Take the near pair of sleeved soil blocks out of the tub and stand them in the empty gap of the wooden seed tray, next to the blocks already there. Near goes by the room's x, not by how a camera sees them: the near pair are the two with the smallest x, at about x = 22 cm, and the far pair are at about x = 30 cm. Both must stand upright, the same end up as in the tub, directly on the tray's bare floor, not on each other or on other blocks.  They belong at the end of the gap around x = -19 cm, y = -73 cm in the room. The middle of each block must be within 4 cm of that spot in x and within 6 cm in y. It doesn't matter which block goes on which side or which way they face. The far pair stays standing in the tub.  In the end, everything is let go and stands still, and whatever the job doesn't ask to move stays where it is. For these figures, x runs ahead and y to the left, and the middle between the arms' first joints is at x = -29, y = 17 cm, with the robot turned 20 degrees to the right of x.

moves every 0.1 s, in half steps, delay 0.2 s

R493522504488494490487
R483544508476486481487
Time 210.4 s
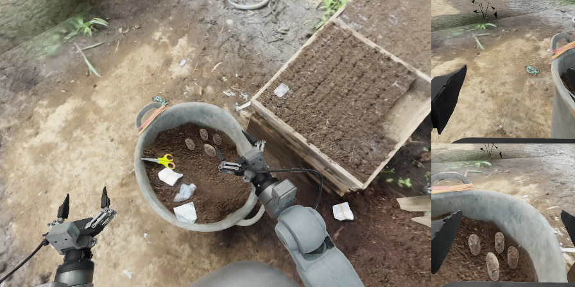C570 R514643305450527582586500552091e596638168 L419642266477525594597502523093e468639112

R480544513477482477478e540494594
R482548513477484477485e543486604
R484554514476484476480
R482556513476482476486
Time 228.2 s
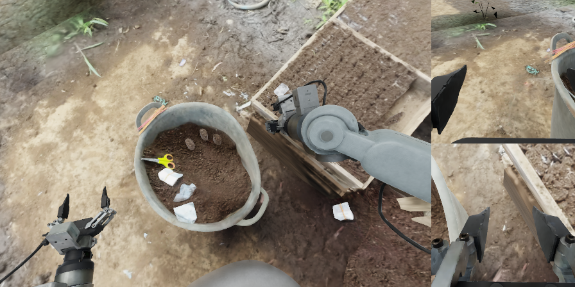C570 R551658324491587549597497524042e631572238 L419642266477525594597502523093e468639112

R430506499498484501505e463492535
R432510497498484501500
R432514497496484499500
R432522497496482499500
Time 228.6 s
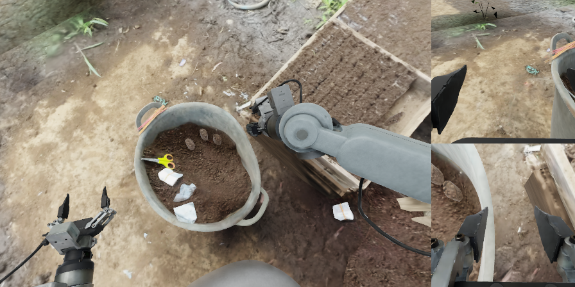C570 R534660323485588544593497537047e622574245 L419642266477525594597502523093e468639112

R435524500498484501500e458492532
R442536498496484501500e458486532
R446538501496484499500
R456542502496486499500
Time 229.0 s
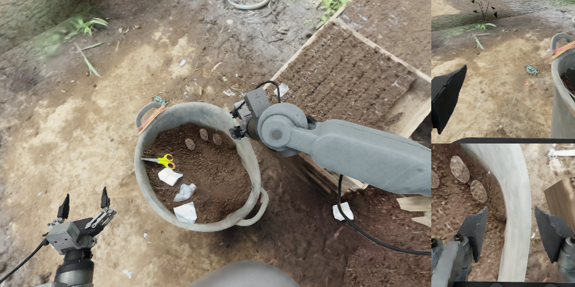C570 R522666322479589540588499548047e615575250 L419642266477525594597502523093e468639112

R466540503498488499500
R477538500498490499500e469484520
R488524497e478472519
R495512505501496498500
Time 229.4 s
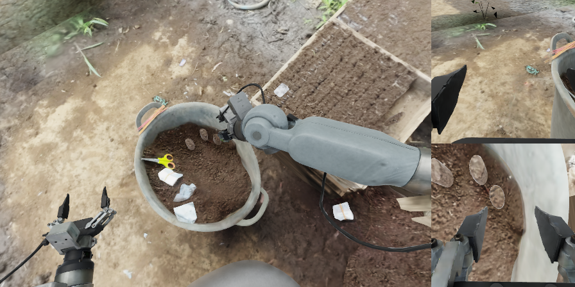C570 R514674322476590536583500556047e607574254 L419642266477525594597502523093e468639112

R491516504
R487518501500496500500
R490518497e480478513
R494516498498496499500e479472515
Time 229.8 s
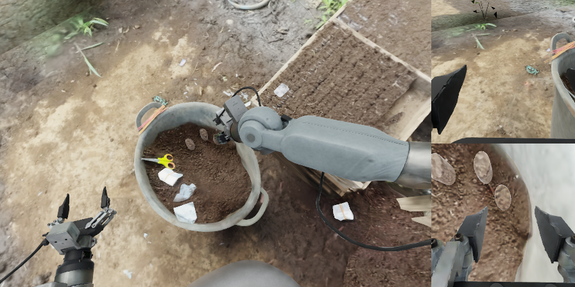C570 R512677322475590535581500558047e604571257 L419642266477525594597502523093e468639112

R495510503
R494510507
R491512502500496500500
R494510498e488484507
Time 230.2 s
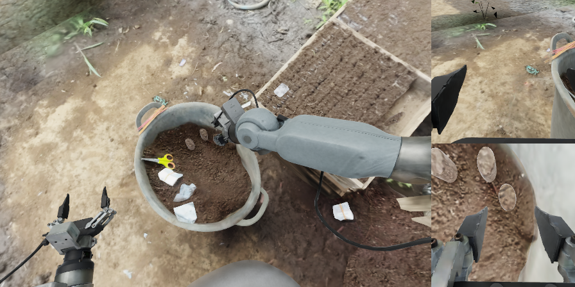C570 R511679322475591534580500559047e601569258 L419642266477525594597502523093e468639112

R502506499e492484506
R499496502
R498496501
hold
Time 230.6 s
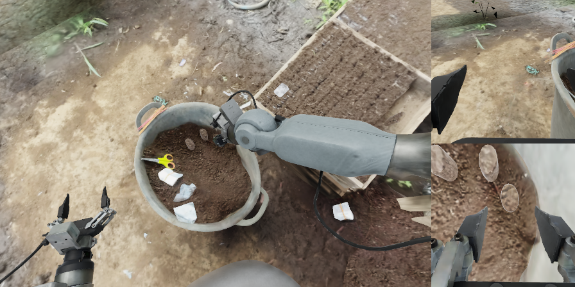C570 R510681322475591533579500561047e598569259 L419642266477525594597502523093e468639112

hold
R494522507
R490544512
R495558509498502499500
R499550510
R499540510e471506506
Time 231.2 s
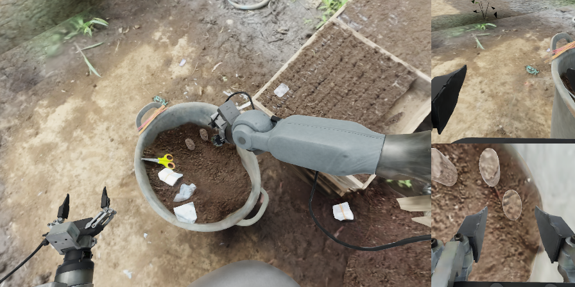C570 R508688324474591533580501560047e595571260 L419642266477525594597502523093e468639112

R498532508e475500507
R500524508
R498516508
R501518502
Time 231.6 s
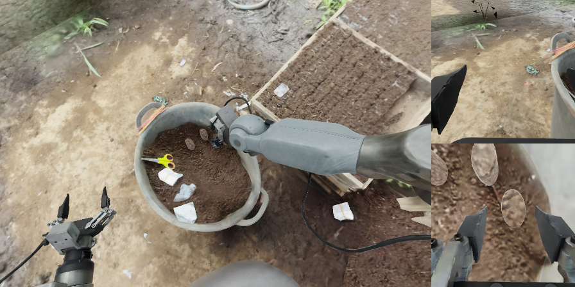C570 R507693325474591533580501560047e591573261 L419642266477525594597502523093e468639112

R499520502
R499518502
R499518502e484498504
R502514501500500500460e486492504
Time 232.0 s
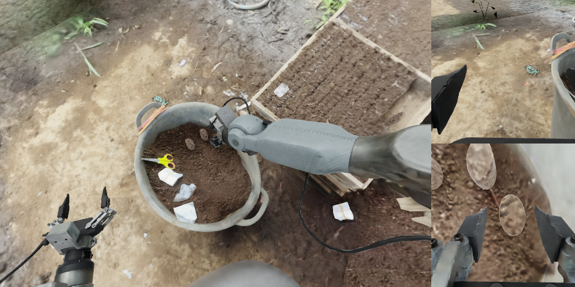C570 R507697326474591533580501560047e588574261 L419642266477525594597502523093e468639112

R501504502502500499460
R501500504502500501465
R496500499500500500482
R498500499500500500482
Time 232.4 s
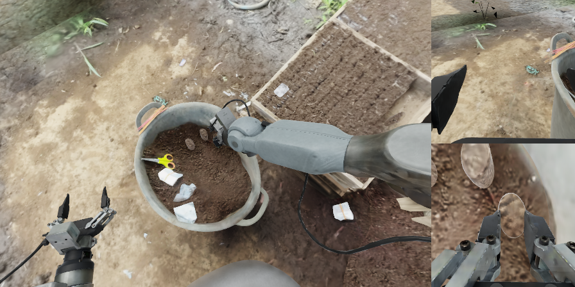C570 R507698326474590534580500560019e587574262 L419642266477525594597502523093e468639112

R498500499500500500482
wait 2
R500478500
R500458500
R499428504
